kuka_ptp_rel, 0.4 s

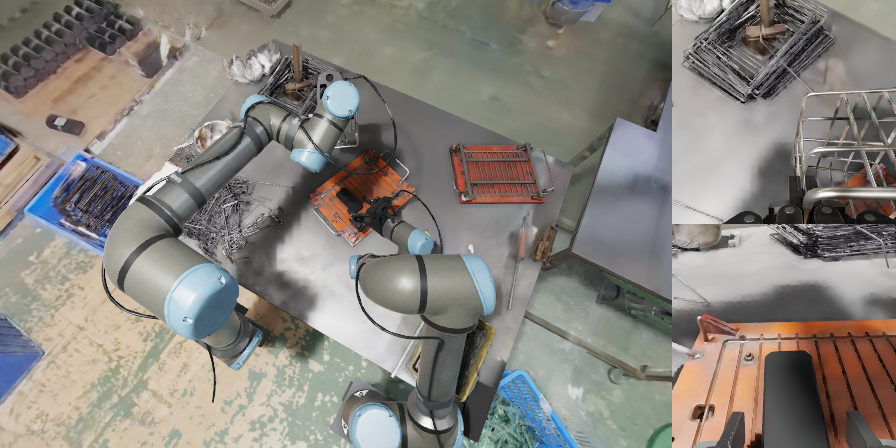R joints -60 -134 -117 32 124 -24, 561 65 41, 29 81 -50, 94 -34 0, 68. L joints -92 -99 -92 -56 112 -38, 637 221 320, 40 35 -85, 64 -77 -2, 5. Camera 88 -125 1150, 32 18 -93, 50 -86 0

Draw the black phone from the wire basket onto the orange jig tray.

R: PTP_REL {A1 -0.94, A2 3.28, A3 -1.58, A4 -2.07, A5 0.71, A6 -0.71}
R: GRIP(67.9)
L: PTP_REL {A1 0.56, A2 1.24, A3 -0.87, A4 -3.54, A5 -2.28, A6 -0.28}
L: GRIP(0.0)
